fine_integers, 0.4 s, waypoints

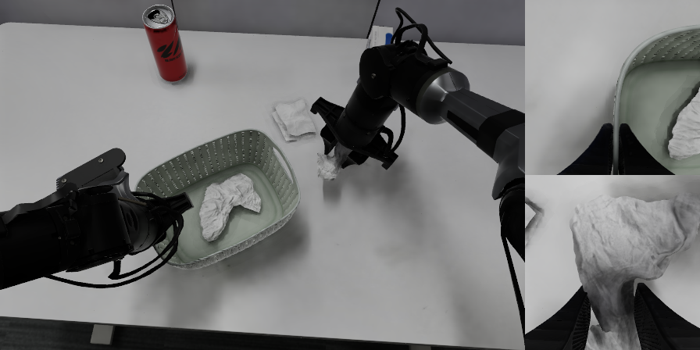R 378 -112 68, 3 13 -99, -58 -80 -12, 28. L 212 158 123, 34 5 -94, 51 -85 14, 3. Camera 24 -12 678, 45 3 -89, 8 -100 0
37771,-11228,6832,-28631,9205,192,2759,21219,15786,12267,29306,8482,5399,332

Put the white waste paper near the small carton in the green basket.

37997,-11072,8368,-28374,9238,-55,0,21216,15784,12266,29309,8483,5395,0
